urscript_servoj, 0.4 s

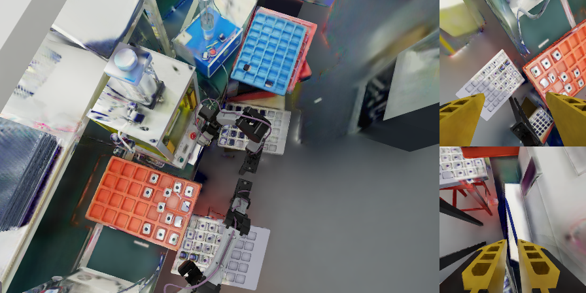R joints -16 94 43 -33 -39 -94, 280 -100 40, 25 59 -77, 96 -21 16, 15. L joints 82 108 115 -84 22 22, 113 504 247, 39 15 -91, 79 -56 25, 94. Camera 94 191 1327, 7 -22 -97, -95 -32 0
servoj([-0.2772, 1.6397, 0.7489, -0.5682, -0.6880, -1.6424]) # right
rq_move(213) # right
servoj([1.4349, 1.8888, 2.0044, -1.4737, 0.3791, 0.3886]) # left
rq_move(0) # left

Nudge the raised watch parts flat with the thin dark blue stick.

servoj([-0.2393, 1.6640, 0.7434, -0.4922, -0.6633, -1.5745]) # right
rq_move(215) # right
